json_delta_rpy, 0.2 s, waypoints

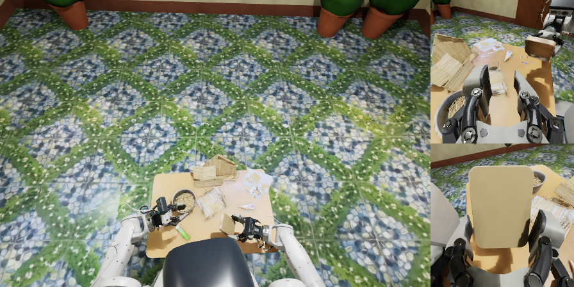R 276 -96 135, 20 97 -13, 97 -22 -11, 84. L 332 105 191, 36 -93 -4, -93 -36 12, 33. Camera 72 -11 1275, 49 -1 -87, 1 -100 2

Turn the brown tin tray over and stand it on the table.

{"right": {"position": {"x": 3.2, "y": 9.5, "z": 12.5}, "rotation": {"roll": 5.7, "pitch": -2.7, "yaw": 3.2}, "grip": 0.63}, "left": {"position": {"x": -23.8, "y": -16.0, "z": 0.8}, "rotation": {"roll": -3.3, "pitch": -3.1, "yaw": -6.2}, "grip": 0.17}}
